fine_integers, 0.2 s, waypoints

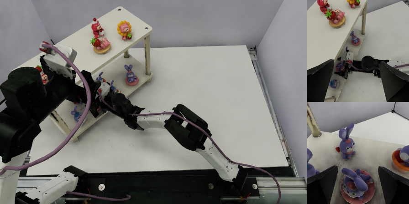R 354 277 108, 51 86 -6, 86 -51 0, 73. L 221 205 443, 89 -39 -25, -41 -91 -3, 83. Camera -165 9 952, 51 0 -86, -1 -100 0
35357,27652,10835,-16493,-9397,-15496,7268,22127,20451,44330,22500,-5105,17591,8317

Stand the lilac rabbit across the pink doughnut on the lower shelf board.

32765,23545,13405,-16488,-9478,-15488,7314,22112,20419,44235,22616,-5028,17545,8320
